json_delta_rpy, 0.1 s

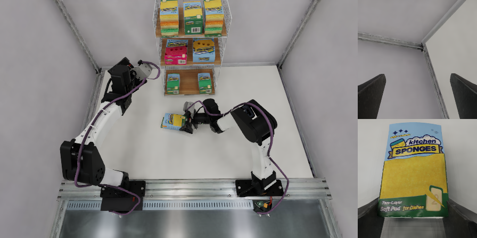R 331 32 28, 16 93 -33, 99 -17 -1, 68. L 450 284 283, 95 8 -30, -22 -53 -82, 85. Camera -158 15 939, 49 3 -87, 0 -100 -4

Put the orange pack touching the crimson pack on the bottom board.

{"right": {"position": {"x": 0.2, "y": 0.6, "z": 4.8}, "rotation": {"roll": 0.0, "pitch": 0.4, "yaw": -0.2}, "grip": 0.32}, "left": {"grip": 1.00}}
